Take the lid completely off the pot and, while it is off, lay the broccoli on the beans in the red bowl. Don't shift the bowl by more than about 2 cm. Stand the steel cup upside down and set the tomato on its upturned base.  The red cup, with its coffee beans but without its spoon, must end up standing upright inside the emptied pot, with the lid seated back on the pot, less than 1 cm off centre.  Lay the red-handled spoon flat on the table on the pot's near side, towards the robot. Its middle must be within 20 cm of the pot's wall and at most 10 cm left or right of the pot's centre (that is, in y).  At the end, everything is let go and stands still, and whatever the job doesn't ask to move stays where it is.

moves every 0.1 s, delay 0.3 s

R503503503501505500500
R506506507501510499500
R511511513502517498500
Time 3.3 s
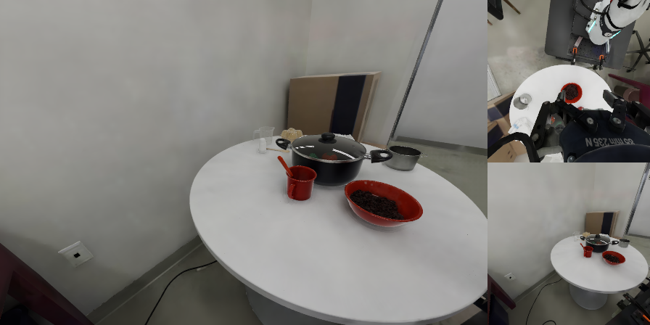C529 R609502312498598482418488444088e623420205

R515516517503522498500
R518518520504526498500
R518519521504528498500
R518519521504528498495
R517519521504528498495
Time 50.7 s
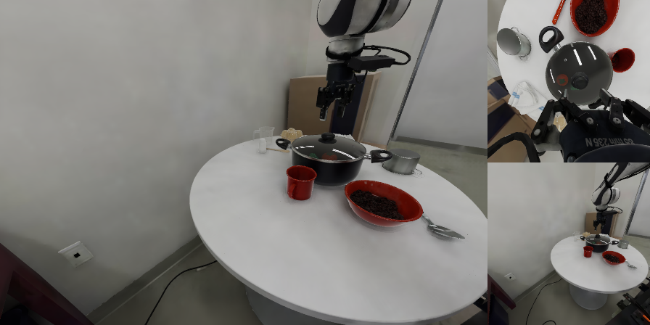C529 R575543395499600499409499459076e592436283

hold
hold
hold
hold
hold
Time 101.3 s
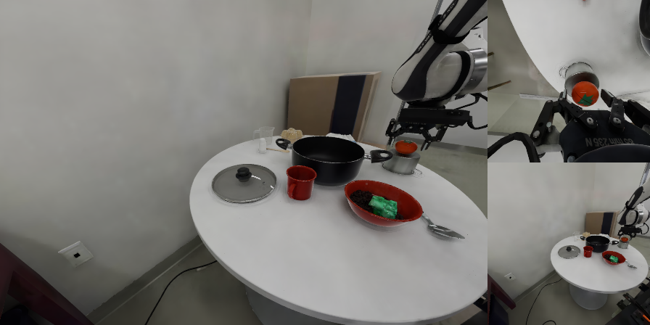C529 R646573392513598516422500562080e605442291

R500479499
R499461499
R498448497499499501500
R484453490497498503500
R471463483496497503500
R465477479496496503500
R459489476496496503492
R458496475496496503492
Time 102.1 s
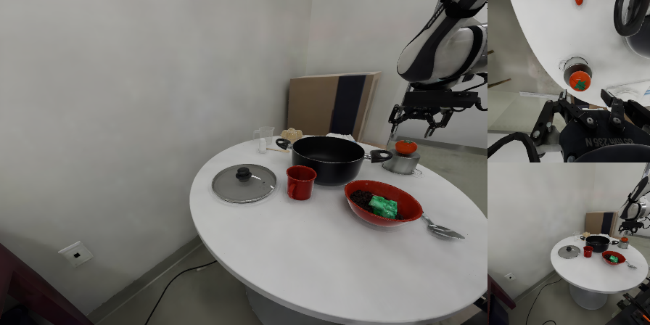C529 R644559393511598518421498561080e604437286

R460498476496496502495
R459498477496496502500
R457497478497496503500
R455497478497496503500
R467496483498497502500
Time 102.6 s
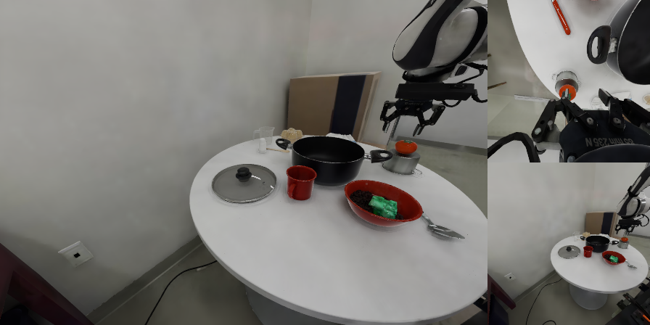C529 R628557386506599515418496558072e602431279

R467496484498497502494
R465496483498497502494
R460497482498496502495
R468496486498497502500
R467496486499497502500
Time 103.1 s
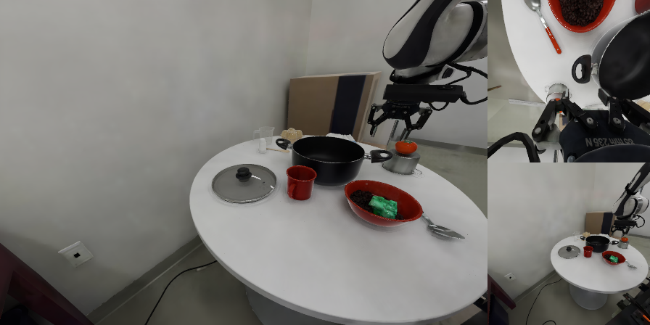C529 R613557380501599513416494554066e600428275

R465496485499497502500
R460496483499497502500
R468496487499497502500
R466496487499497502494
R465496487499497502494
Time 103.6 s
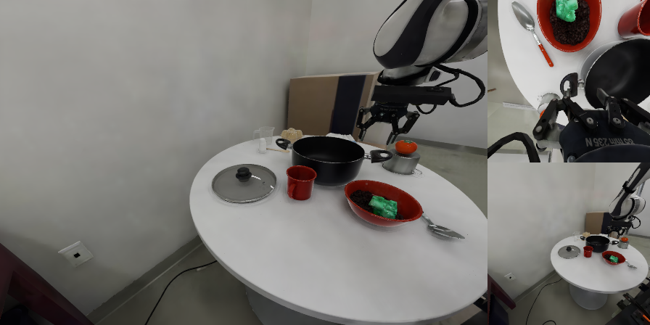C529 R599558375498599511414492551066e598426271

R460496485499497502500
R468496488499498502500
R466496488499498502500
R464496487499498503500
R458496485499497503500
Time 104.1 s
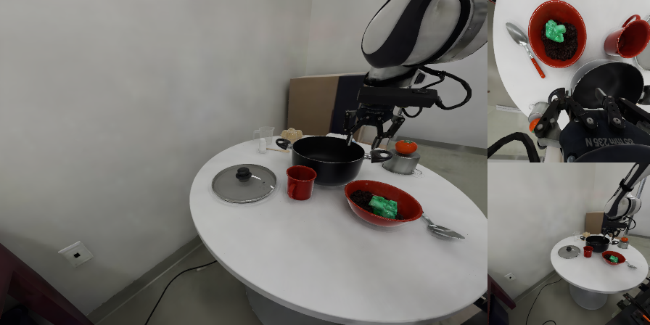C529 R585558369495599509412491547059e596425268

R466496488499498503500
R465496488499498503493
R466497488499498503493
R465497488499498503495
R466497489499498503500
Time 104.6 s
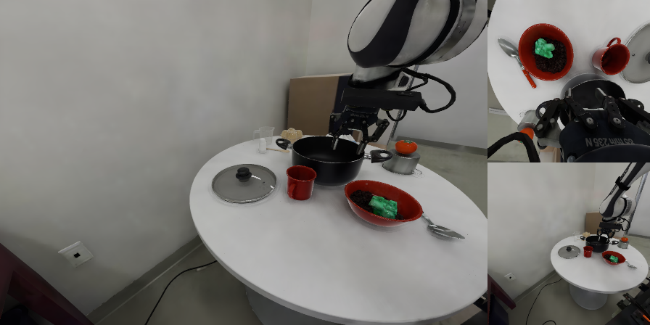C529 R572558364491599507411489544057e594424266

R477496493
R481496495
R484496496500500502500
R484496496
R484496496
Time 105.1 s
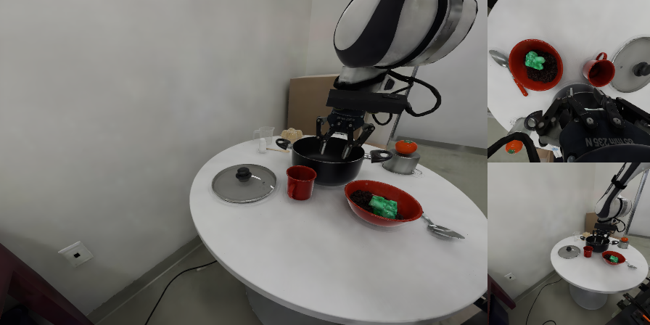C529 R562558360489599506410487542052e592424265

R486496497500500502500
R487496498
R488496498
R488496498501499501500
R489496499
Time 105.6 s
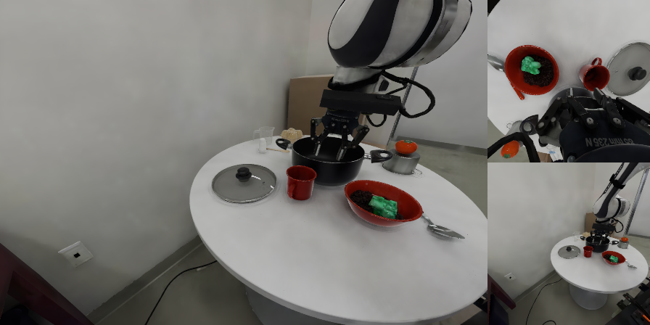C529 R557558358487599505410486541052e592424265

R491496500
R494496501
R496496501
R497496502
R497496501
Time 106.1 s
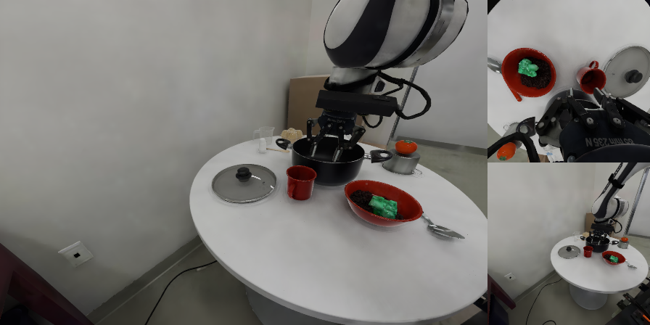C529 R555558357487599505409486540052e591424264

R499497501
hold
R502500501
R502501501
R502501500
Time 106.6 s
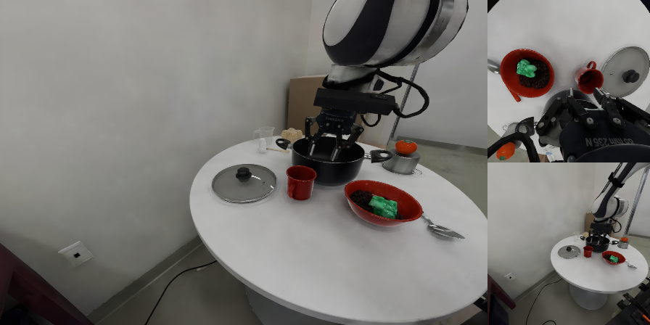C529 R553557357486599506410485540052e591424264

hold
hold
hold
R499510501499500500494
R498519502500500500494
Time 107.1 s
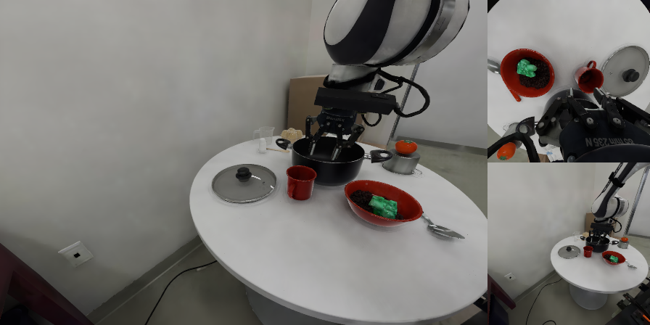C529 R554557358486599506410485541052e591424264

R496533503500500500491
R494546505500500500495
R494540506
R495538507
R495533509
R494530511
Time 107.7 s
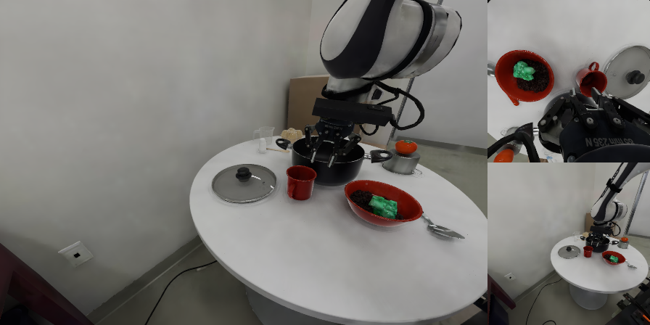C529 R553565356486599506410485542041e589426267

R493529512
R494528512
R494526512
R495520511
R496514510
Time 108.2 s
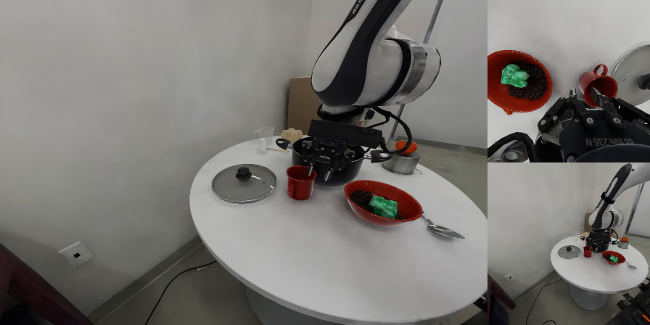C529 R552575356487599506410486542041e586430273

R496509510
R496506509
R497506509
R497506508
R498506507500499501460
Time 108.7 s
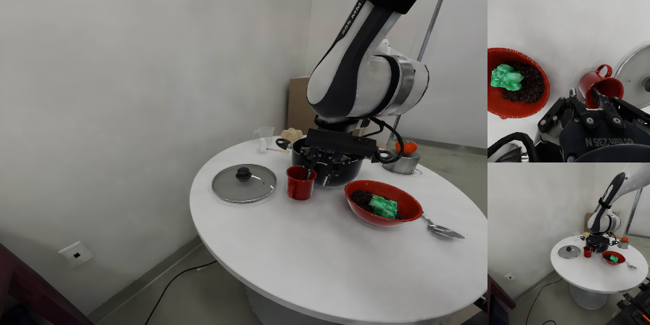C529 R552578357487599506410486542041e584433276

R498505505500499500460
R499503503500499500462
R499501501500500500471
R500499499500500500481
R500498498500500500490
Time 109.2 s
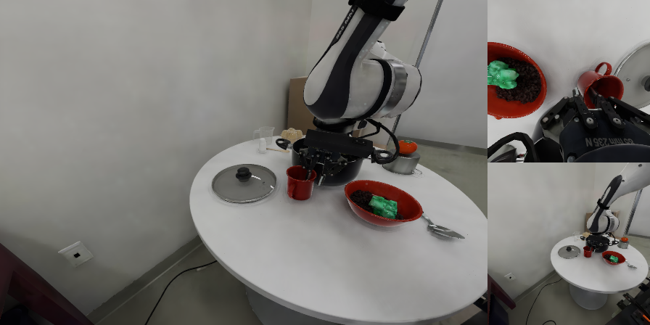C529 R551580359486599506410485541020e583434277

R500498498500500500493
R500498498500500500493
R500498498500500500493
R500498498
R500498498
R500498498
R500498498
R500494498
R500490498
R500477498
R501464498
R502451496
R504443495
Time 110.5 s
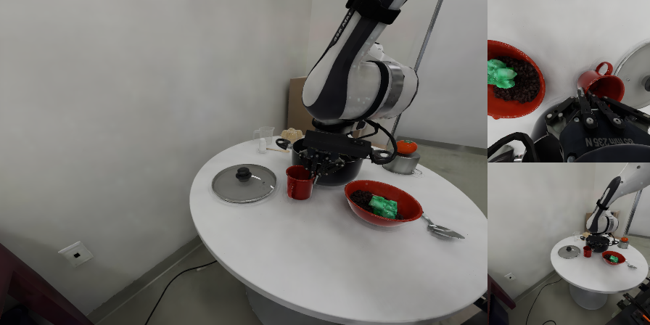C529 R550579360486599506410484540007e584433276

R505444493
R506448492
R506465491
R507480492498502498493
R507492493498502498493
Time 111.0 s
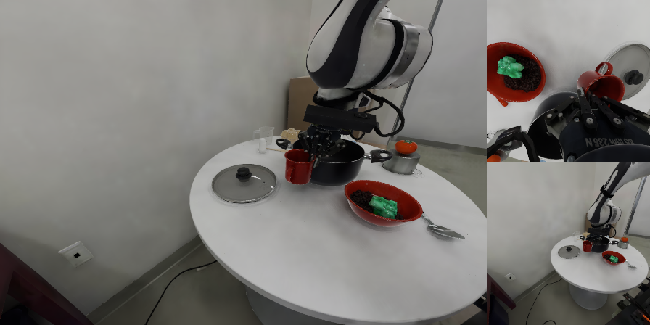C529 R549562361484599507410483539007e587428270

R507498494499502497493
R506499496499501497493
R505498497
R504497498
R503497498
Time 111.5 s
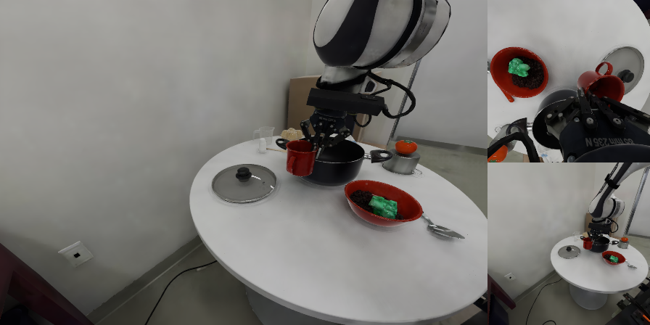C529 R550558360485599506410484539007e590425266

R502497499
R501498499
hold
hold
hold
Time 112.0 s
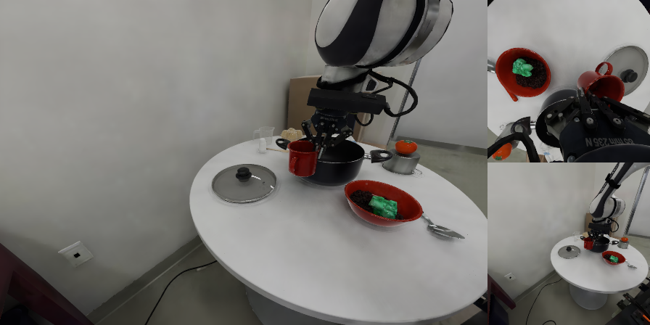C529 R551557359486599505410485540007e590424265

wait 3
R499487501500499501493
R499473501500497500493
R504453506500494500493
R508437513500493501493
R517447524500492501493
R524464533500491501493
R521484530500492500493
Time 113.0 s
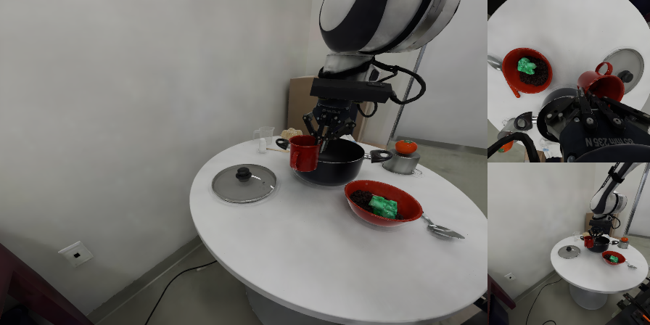C529 R552548359487599504408486537007e593423262

R523499534500492500493
R522506539500492500493
R522508543500492500493
R523511548499492501493
R523513550499492501493
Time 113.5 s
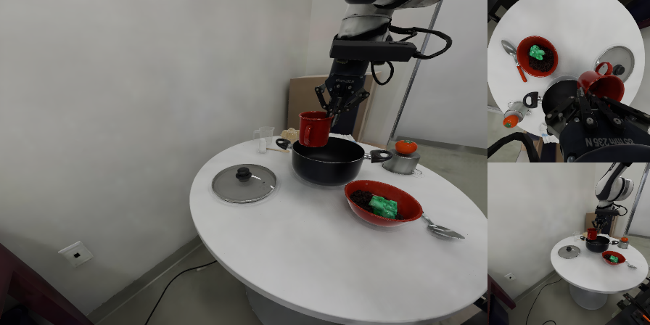C529 R561537367486599504406485530007e597421261

R519514546499492501493
R518521545500492501493
R517526545500492502493
R519531546499492502493
R514527539499494502493
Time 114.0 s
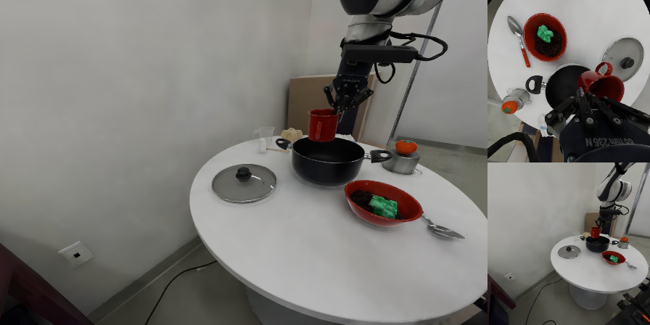C529 R572539380487599503404487523007e596426269

R511534536499493502493
R508540533500493502493
R506543531500492503493
R504549528500491503493
R502554526501491503493
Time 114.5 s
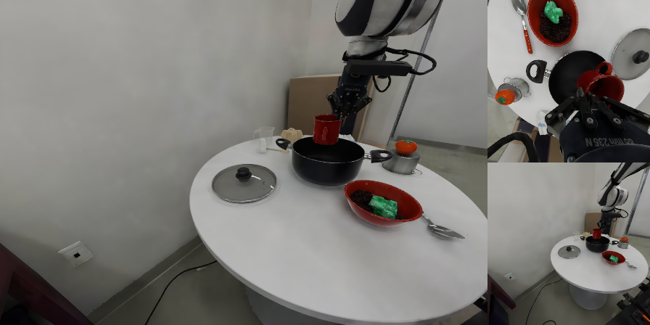C529 R580547389487599502402487516007e594433279

R499545522501493503493
R496544519502493503493
R494541517502493503493
R494539516502493503493
R495534514502494503493
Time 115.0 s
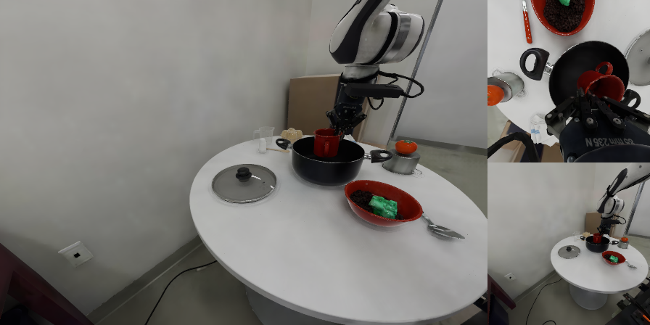C529 R583561393488599498401488509007e593440288

R495531514502496504493
R496528514502497504493
R496525513502497504493
R496523513502497504493
R495522513502498503493
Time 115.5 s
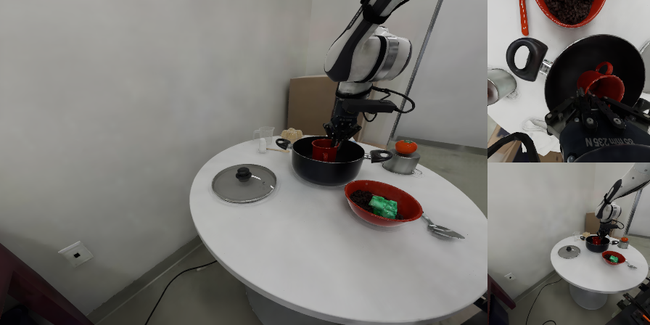C529 R582570393488599497401488503007e592445292

R495519513502498503493
R495519512502498503493
R496519512502499504493
R496519511503499504493
R496518511503499504493
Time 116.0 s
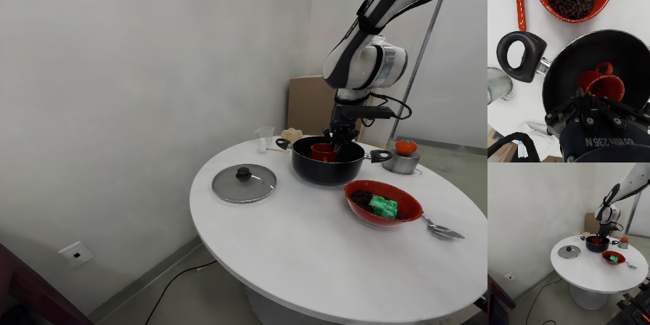C529 R582574394488599497401488502007e592447293

R496515511502499503493
R496513510502499503493
R496512510502499503493
R496512510502499503533
R496512510502499503533
